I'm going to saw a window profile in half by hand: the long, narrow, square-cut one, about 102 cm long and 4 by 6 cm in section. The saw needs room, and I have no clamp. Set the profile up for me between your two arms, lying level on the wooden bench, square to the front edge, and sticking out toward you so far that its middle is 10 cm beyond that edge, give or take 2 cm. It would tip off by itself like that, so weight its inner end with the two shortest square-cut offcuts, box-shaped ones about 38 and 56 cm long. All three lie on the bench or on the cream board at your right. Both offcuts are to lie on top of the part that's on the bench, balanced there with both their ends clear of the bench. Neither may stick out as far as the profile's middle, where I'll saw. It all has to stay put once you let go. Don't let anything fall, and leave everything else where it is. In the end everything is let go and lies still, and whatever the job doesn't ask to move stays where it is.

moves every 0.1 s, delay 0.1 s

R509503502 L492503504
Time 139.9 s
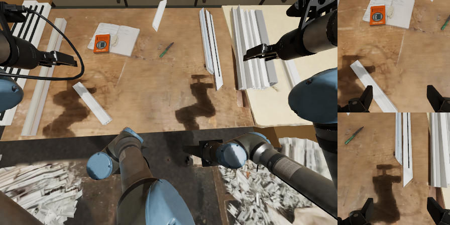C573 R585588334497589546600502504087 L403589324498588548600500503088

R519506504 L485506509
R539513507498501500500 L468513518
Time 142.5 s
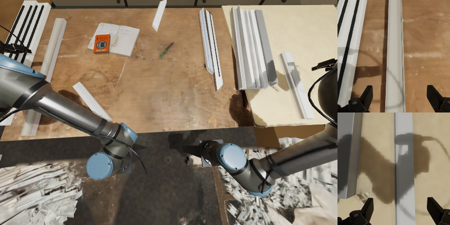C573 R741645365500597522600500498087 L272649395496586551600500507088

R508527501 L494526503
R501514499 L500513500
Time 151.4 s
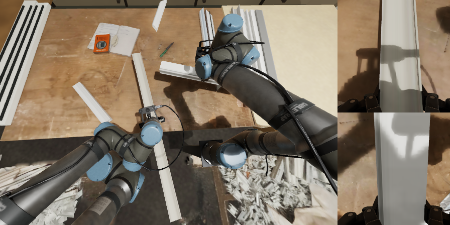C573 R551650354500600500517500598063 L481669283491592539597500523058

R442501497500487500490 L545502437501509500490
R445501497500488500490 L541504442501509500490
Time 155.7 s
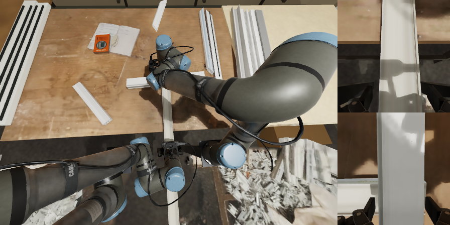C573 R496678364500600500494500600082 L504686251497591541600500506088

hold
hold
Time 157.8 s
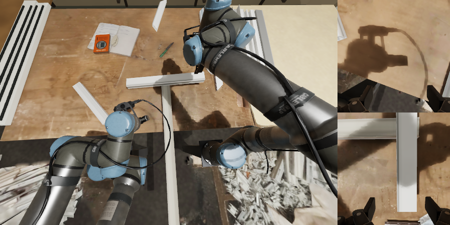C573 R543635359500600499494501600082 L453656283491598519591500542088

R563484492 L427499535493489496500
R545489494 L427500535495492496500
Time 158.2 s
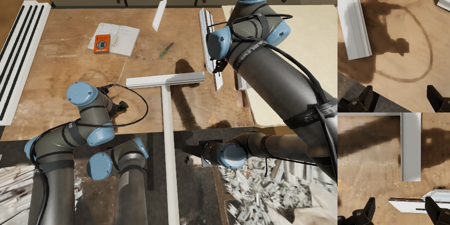C573 R565629356500600499494500600082 L423655297495600508583500556088

R506498499 L427500535497494498500
L427501535497494497500
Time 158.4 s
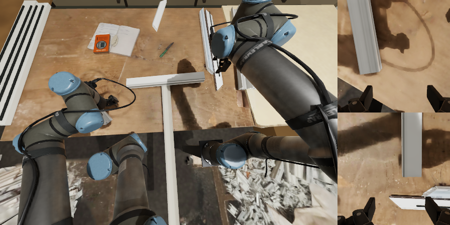C573 R567629356500600499494501600082 L409655303496600506580500559088

L427500535497494498500
L428502534497494498500
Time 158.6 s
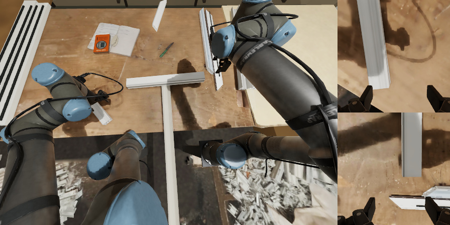C573 R567629356500600499494501600082 L399655308497600504579500562088

L429503534498494498500
L438506530498495498500
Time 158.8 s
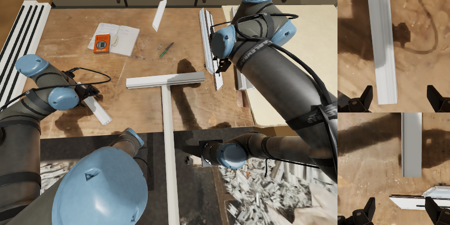C573 R567629356500600499494501600082 L383656316498600502576500565088

L446507526498496498500
L467510516499498499500
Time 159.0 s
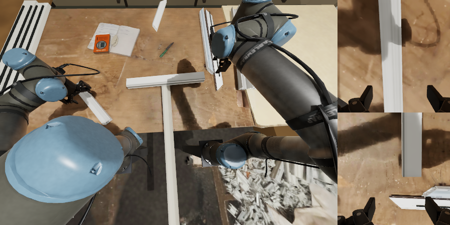C573 R567629356500600499494501600082 L373657321500600501574500567088

L479512509499498499500
L493508503
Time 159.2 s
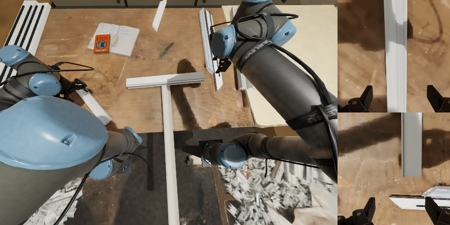C573 R567629356500600499494501600082 L369658323500600500573500568088

L497504501
hold
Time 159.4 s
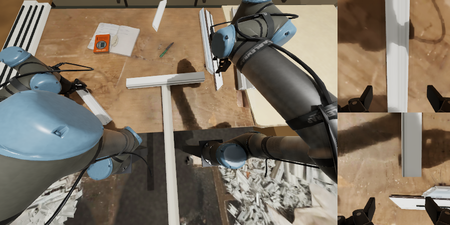C573 R567629356500600499494500600082 L367660323501600500573500569088

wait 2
L500509500
L499518500
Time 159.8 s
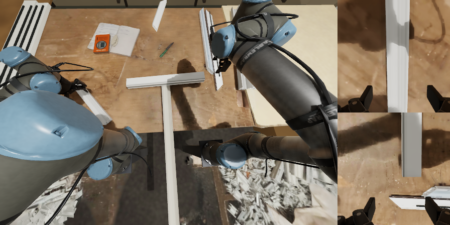C573 R567629356500600500494500600082 L367660323500600500573500569088

L499534499
L499542499
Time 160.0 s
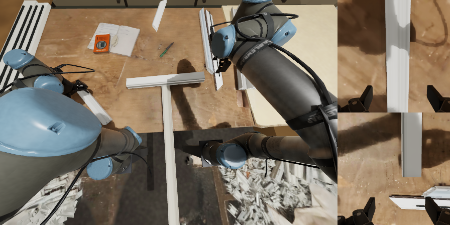C573 R567629356500600500494500600082 L367665323500600500573500569088

L500545499
L500541500
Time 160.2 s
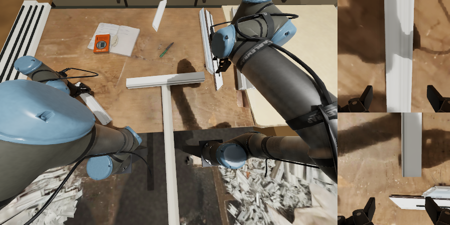C573 R567629356500600500494500600082 L367672323500600500573500569088

L500533499
L500528499
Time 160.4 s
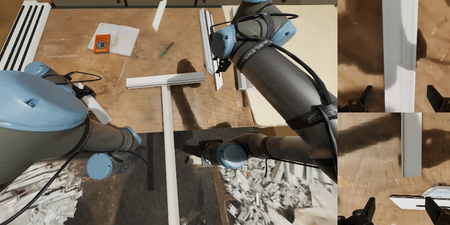C573 R567629356500600500494500600082 L367681323500600500573500569088

L500519500
L500515500
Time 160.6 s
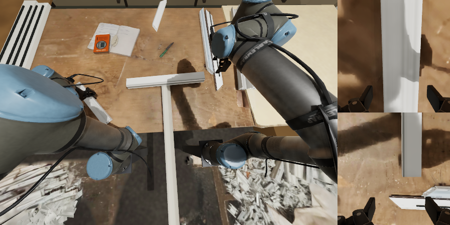C573 R567629356500600500494500600082 L367685323500600500573500569088

L500507500500501500460
L501504500500501500460
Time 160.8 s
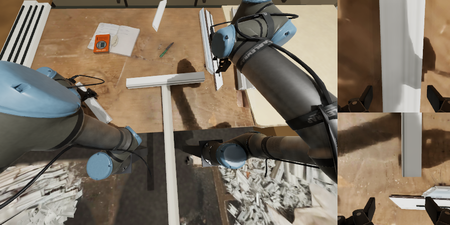C573 R567629356500600500494500600082 L367686323500600500573500569087

L501501500500501500460
L501501500500500500460
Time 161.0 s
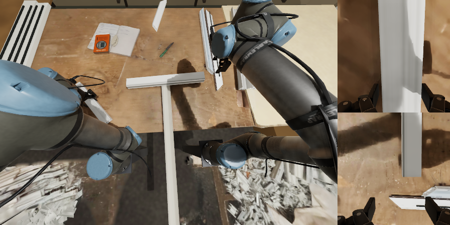C573 R567629356500600500494500600082 L367686323500600500573500568064

L500501500500500500460
L500501500500500500460
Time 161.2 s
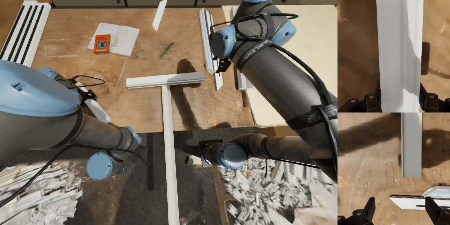C573 R567629356500600500494500600082 L367686323500600500573500568057

L500501499500500500460
hold
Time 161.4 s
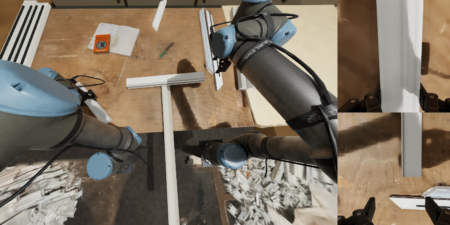C573 R567629356500600500494500600082 L367686323500600500573500568057

hold
hold
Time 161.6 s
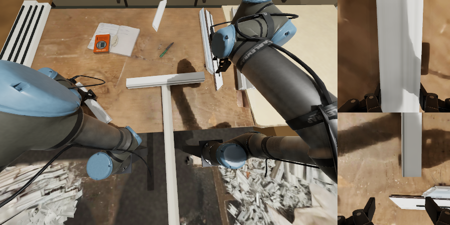C573 R567629356500600500494500600082 L367686323500600500573500568057

hold
L501495499
L501488499
L500475500
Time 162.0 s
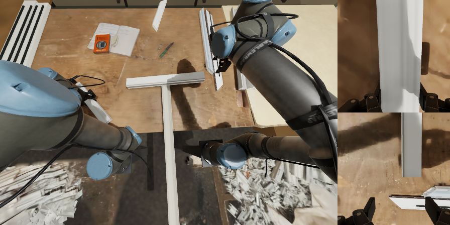C573 R567629356500600500494500600082 L367685323500600500573500568057

L498467501
L499455501
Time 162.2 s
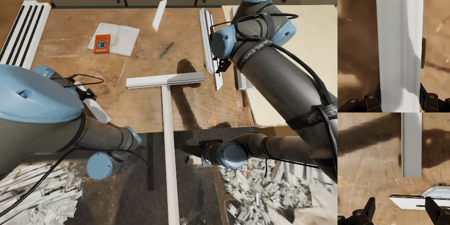C573 R567629356500600500494500600082 L367679323500600500573500568057

L499449501
L499449501
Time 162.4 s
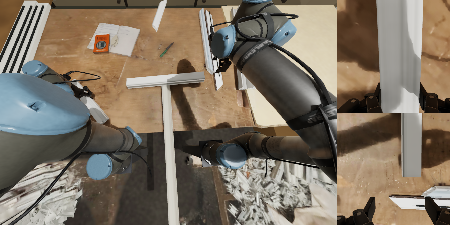C573 R567629356500600500494500600082 L367673323501600500573500568057

L499456501
L500468500
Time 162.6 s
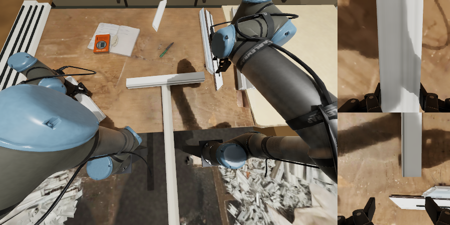C573 R567629356500600500494500600082 L367664323500600500573500568057

L499477501
L500489500
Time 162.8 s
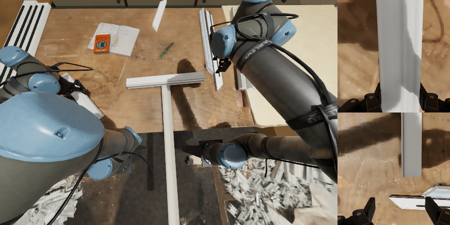C573 R567629356500600500494500600082 L367658323500600500573500568057

L499495501
hold
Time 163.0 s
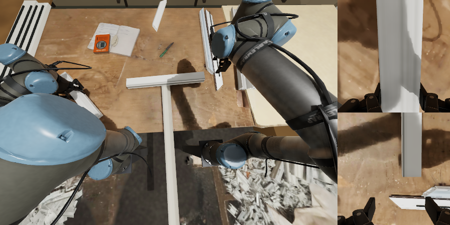C573 R567629356500600500494500600082 L367657323500600500573500568057

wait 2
L509499502500498500490
L518500502500496500490
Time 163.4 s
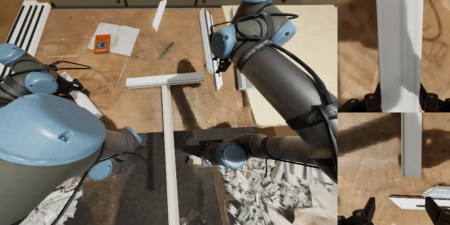C573 R567629356500600500494500600082 L367657323500600500573500568057

L539500504500493500490
L552501505500491500490
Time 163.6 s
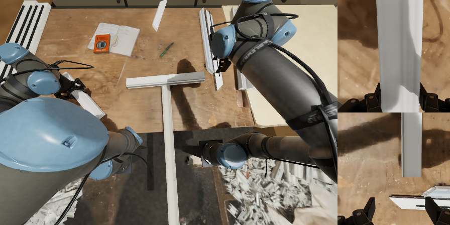C573 R567629356500600500494500600082 L371657323500600500571500570057

L566501507500488500490
L570501507500487500490
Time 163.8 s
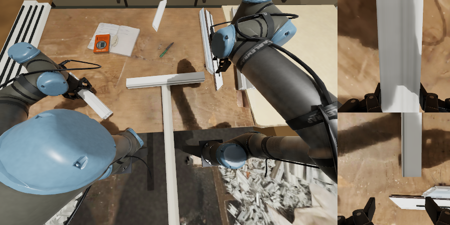C573 R567629356500600500494500600082 L384657325500600500565500576057

L574501507500486500490
L574501507500486500490
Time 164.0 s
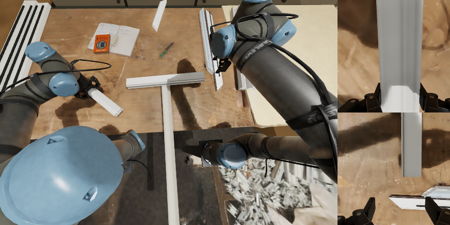C573 R567629356500600500494500600082 L394657326500600500560500580057

L574501507500486500490
L574501507500486500490
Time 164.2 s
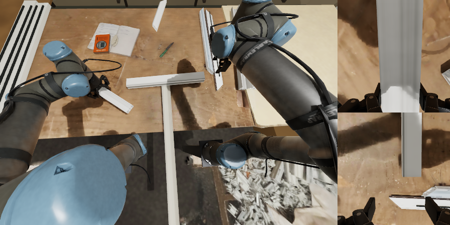C573 R567629356500600500494500600082 L411657328500600500550501586057

L574501507500486500490
L573502507500486500490
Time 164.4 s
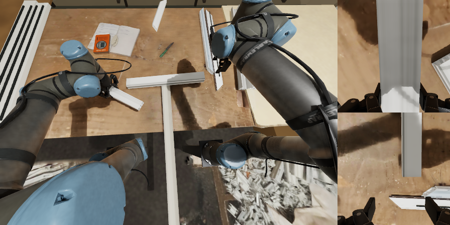C573 R567629356500600500494500600082 L425657329500600499542501591057

L573501508501487500490
L573501508501487499490
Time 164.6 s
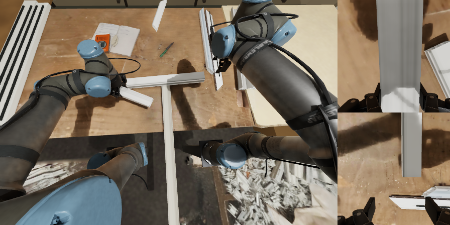C573 R567629356500600500494500600082 L435658330500600499536501593057

L573501508500486499490
L573501508500486500490
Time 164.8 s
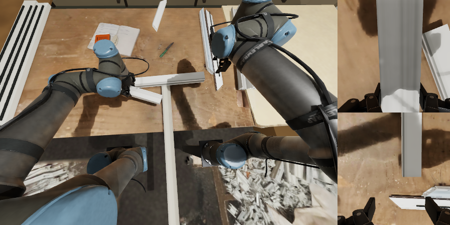C573 R567629356500600500494500600082 L448658332500600500528500596057

L574501508500486500490
L574501508500487500490
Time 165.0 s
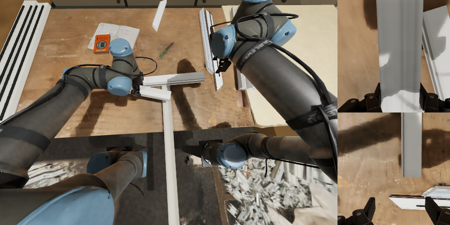C573 R567629356500600500494500600082 L465658333500600500517500598057

L572503508500486500490
L571506507500487500490
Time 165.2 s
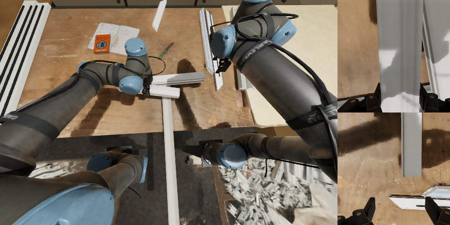C573 R567629356500600500494500600082 L478658335500600500509500600057

L562513506500488500490
L554519506500490500490
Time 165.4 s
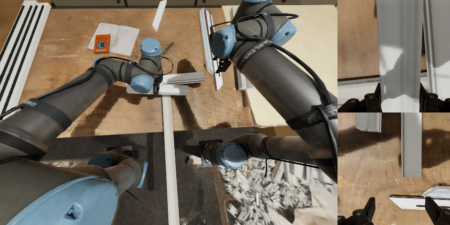C573 R567629356500600500494500600082 L490660336500600500501500600057

L536526504500493500490
L523529502500496500490
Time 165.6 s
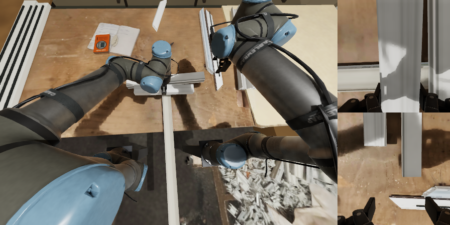C573 R567629356500600500494500600082 L498664337500600500495500600057

L508525500
L504519499
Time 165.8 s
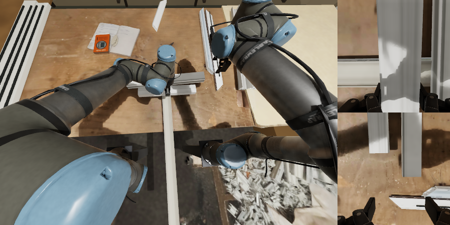C573 R567629356500600500494500600082 L500670338500600500494500600057

L500509500
L500505500
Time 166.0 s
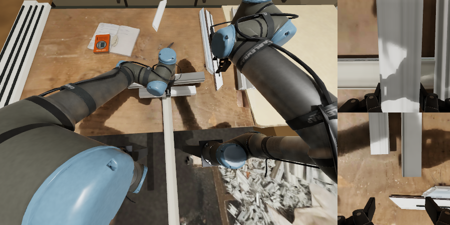C573 R567629356500600500494500600082 L500671338500600500494500600057

hold
hold
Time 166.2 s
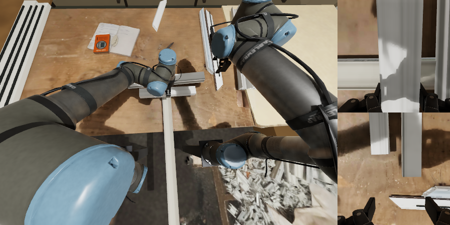C573 R567629356500600500494500600082 L500672338500600500494500600057

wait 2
L500505499500500498490
L500509500500500496490
L500512500500500496490
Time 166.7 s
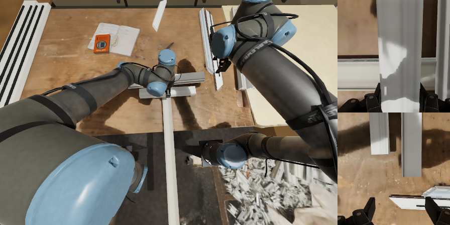C573 R567629356500600500494500600082 L500673337502600500494500600057

L500511500
L500509499
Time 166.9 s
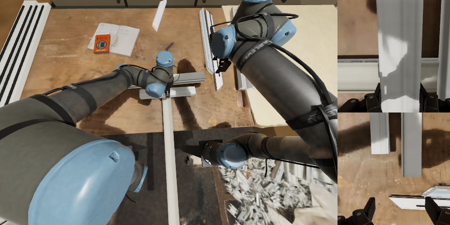C573 R567629356500600500494500600082 L500676338504600500494500600057

L500506500
L500503500500500499521
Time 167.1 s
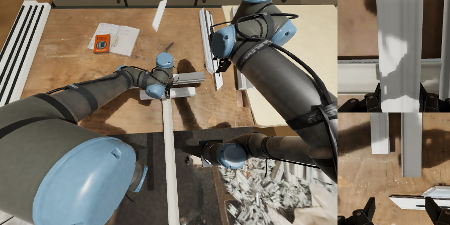C573 R567629356500600500494500600082 L500677337504600500494500600057

L500501500500500499521
L500500500500500499521
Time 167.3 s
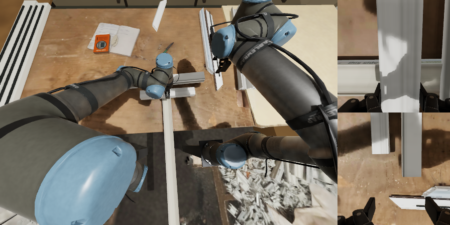C573 R567629356500600500494500600082 L500677337504600500494500600064

L500499500500500500514
hold
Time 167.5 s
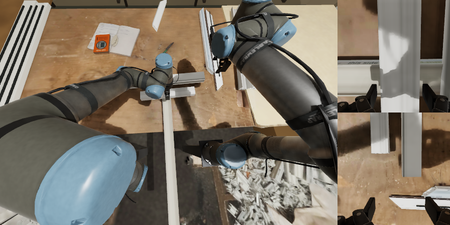C573 R567629356500600500494500600082 L500677337505600500494500600077

hold
hold
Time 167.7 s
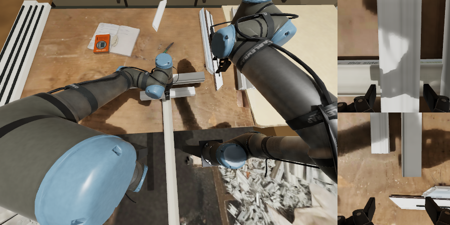C573 R567629356500600500494500600082 L500677337504600500494500600078

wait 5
L500494500
L500487500
L500475500
